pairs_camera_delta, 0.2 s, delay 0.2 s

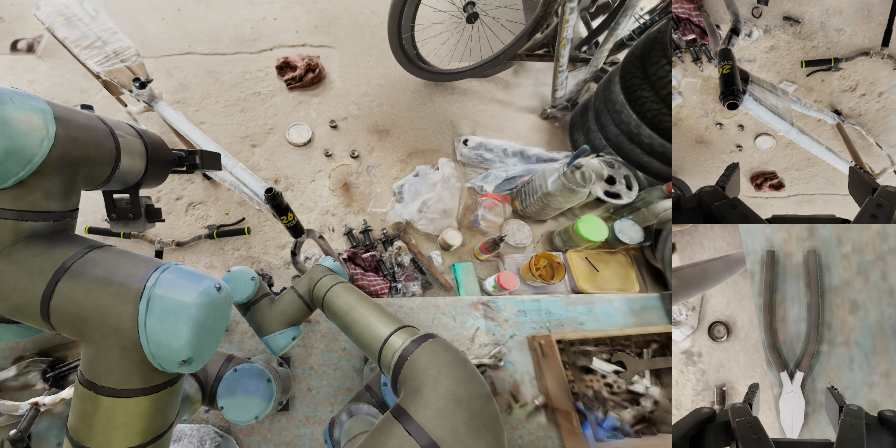R -203 239 915, -3 38 92, -18 91 -38, 58. L -247 -97 512, -1 -13 99, -100 3 -1, 88. Camera 1135, 3 -38 -93

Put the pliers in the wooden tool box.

R: position x=-1 y=+4 z=+8 rotation rx=+0.0 ry=-0.4 rz=-1.1 grip=+1 | L: position x=+0 y=+0 z=+0
